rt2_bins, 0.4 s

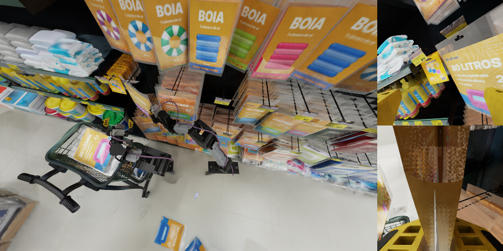R 357 293 990, 59 78 -21, 79 -61 -7, 17. L 208 409 1148, 98 6 21, 16 -86 -48, 94. Camera -90 7 1731, 43 2 -90, 3 -100 -1

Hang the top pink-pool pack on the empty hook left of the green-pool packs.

0 151 121 129 125 124 118 255 128 128 128 128 128 128 1
